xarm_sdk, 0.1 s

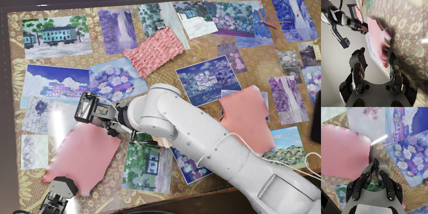R 377 180 19, 13 48 -87, 96 -27 -1, 0. L 203 274 37, 84 -40 -37, -34 16 -93, 63. Camera 155 185 853, 30 -18 -94, -4 -98 18
right.set_servo_cartesian([376.6, 179.7, 18.9, -179.5, -29.9, 74.3])
right.set_gripper_position(0)
left.set_servo_cartesian([202.8, 274.0, 36.9, -111.9, 0.1, -115.7])
left.set_gripper_position(445)

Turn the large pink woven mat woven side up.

right.set_servo_cartesian([375.7, 181.1, 18.2, -179.6, -30.0, 74.5])
left.set_servo_cartesian([209.2, 270.4, 36.9, -111.9, 0.1, -115.8])
left.set_gripper_position(448)
